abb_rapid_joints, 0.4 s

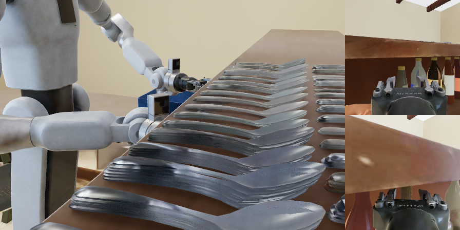R joints -56 77 9 87 12 -1 56, 630 -365 243, 78 -62 7, -62 -78 0, 53. L joints 85 -26 -7 -102 -51 -34 4, 498 231 230, 85 -52 7, -52 -85 0, 51. Camera 698 -879 494, -29 91 -31, 95 31 0
T_ROB_R: MoveAbsJ [-56.5,77.3,9.5,87.3,11.5,-0.9,56.0], vmax, fine, tool0;
T_ROB_R: g_MoveTo 53.1;
T_ROB_L: MoveAbsJ [85.3,-26.2,-6.8,-102.0,-50.8,-33.7,4.3], vmax, fine, tool0;
T_ROB_L: g_MoveTo 51.3;

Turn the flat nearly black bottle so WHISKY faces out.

T_ROB_R: MoveAbsJ [-50.5,77.5,6.3,81.3,13.6,-0.2,62.4], vmax, fine, tool0;
T_ROB_R: g_MoveTo 48.5;
T_ROB_L: g_MoveTo 51.7;
